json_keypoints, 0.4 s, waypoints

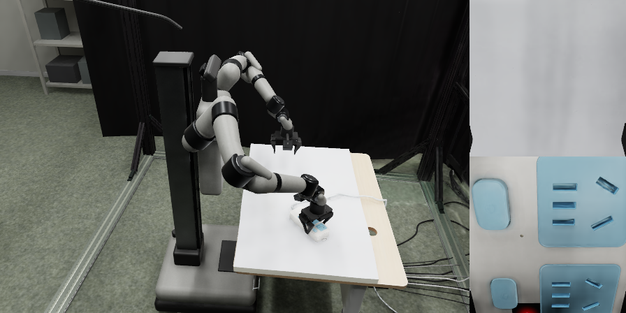R 445 -238 17, 0 0 -100, 79 61 0, 69. L 343 189 75, -2 -1 -100, -100 -1 2, 89. Base. Camera 221 -1312 1066, -6 82 -56, 100 7 0
{"right": {"points": [444.5, -238.1, 137.3, 409.3, -265.4, 17.3, 480.2, -211.1, 17.3]}, "left": {"points": [346.0, 189.4, 194.6, 288.5, 187.8, 76.0, 397.6, 189.2, 73.3]}, "base": [0.0, 0.0, 0.000]}

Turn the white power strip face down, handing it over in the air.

{"right": {"points": [449.7, -251.1, 181.4, 408.9, -230.4, 65.1, 469.1, -195.2, 71.3]}, "left": {"points": [360.2, 192.3, 227.6, 302.4, 144.3, 119.3, 411.6, 143.4, 116.4]}, "base": [-0.3, 0.0, 0.000]}
